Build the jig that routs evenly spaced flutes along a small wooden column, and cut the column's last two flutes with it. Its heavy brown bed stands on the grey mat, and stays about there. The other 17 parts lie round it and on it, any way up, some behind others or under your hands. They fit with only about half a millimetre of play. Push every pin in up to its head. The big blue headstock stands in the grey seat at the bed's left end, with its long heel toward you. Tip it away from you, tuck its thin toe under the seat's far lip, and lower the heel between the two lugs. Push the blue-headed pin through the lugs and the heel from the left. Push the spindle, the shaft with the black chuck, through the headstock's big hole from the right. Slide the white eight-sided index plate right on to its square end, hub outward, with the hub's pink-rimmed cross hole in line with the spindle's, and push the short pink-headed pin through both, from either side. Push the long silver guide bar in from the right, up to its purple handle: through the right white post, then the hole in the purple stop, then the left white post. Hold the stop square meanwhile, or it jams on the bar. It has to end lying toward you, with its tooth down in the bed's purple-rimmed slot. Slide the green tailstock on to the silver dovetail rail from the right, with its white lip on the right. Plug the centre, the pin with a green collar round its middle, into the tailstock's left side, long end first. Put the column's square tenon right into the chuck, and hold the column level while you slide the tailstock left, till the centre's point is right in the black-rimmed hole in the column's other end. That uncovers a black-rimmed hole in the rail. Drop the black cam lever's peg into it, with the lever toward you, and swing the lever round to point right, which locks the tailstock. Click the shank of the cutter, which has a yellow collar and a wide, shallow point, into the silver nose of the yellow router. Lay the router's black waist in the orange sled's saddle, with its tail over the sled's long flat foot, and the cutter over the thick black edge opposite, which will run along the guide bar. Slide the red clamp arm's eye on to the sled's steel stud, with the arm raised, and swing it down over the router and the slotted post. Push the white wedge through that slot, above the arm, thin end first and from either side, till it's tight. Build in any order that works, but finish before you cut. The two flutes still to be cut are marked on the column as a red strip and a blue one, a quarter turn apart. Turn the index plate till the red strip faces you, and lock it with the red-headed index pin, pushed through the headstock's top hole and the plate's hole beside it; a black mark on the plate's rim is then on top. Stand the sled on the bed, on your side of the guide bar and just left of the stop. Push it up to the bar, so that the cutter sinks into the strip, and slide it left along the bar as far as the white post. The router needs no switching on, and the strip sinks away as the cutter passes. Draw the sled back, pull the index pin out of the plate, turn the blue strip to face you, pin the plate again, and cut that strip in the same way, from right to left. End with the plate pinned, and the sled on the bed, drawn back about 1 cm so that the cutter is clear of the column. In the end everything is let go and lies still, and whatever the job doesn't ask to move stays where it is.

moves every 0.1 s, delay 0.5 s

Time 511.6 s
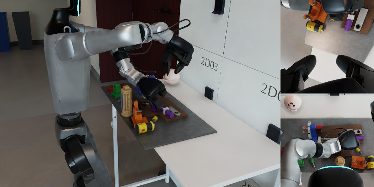C524 R528576468482597485578524557034e490535425 L515623492532592520545504411012e469560523

R500500500500500500505 L498504500
R500500500500500500505 L498504500
R500500500500500500505 L498504500
R500500500500500500505 L498504500
R500500500500500500505 L498504500
R500500500500500500505 L498504500
R500500500500500500505 L498504500
R500500500500500500505 L498504500
R500500500500500500505 L498504500
R500500500500500500505 L498504501499498501491
R500500500500500500505 L498503501499497501491
R500500500500500500505 L497503502498498501491
R500500500500500500505 L497503502496500500491
R500500500500500500505 L497504501498502501491
R500500500500500500505 L498504501502503502491
R500500500500500500505 L498504501504501503491
R500500500500500500505 L498504501504499503491
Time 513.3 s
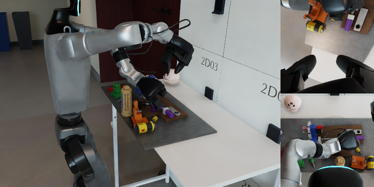C524 R528576468482597485578524557034e490535425 L515623492533592520545503411012e469560523

R500500500500500500505 L498503501501498502491
R500500500500500500505 L498503501
R500500500500500500505 L498503501
R500500500500500500505 L498503501
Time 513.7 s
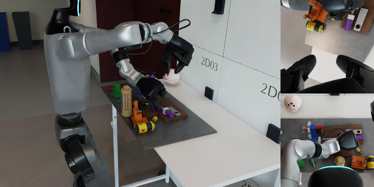C524 R528576468482597485578524557034e490535425 L515623492534592518544502410012e469560523

R500500500500500500505 L498503501
R500500500500500500505 L498502501
R500500500500500500505 L498502501
R500500500500500500505 L498502501
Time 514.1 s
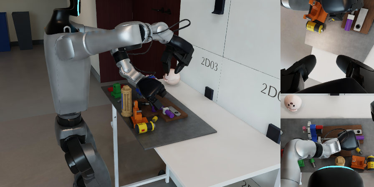C524 R528576468482597485578524557034e490535425 L515623492533592520544504410012e469560523

R500500500500500500505 L498502501
R500500500500500500505 L499501501
R500500500500500500505
R500500500500500500505
R500500500500500500505 L499502500
R500500500500500500505 L499502500
R500500500500500500505 L500502501499500500529
R500500500500500500505 L499502500499500500529
R500500500500500500505 L500502500500500500523
R500500500500500500505 L502499500501500499515
R500500500500500500505 L502499500501500499511
R500500500500500500505 L502499500501500499509
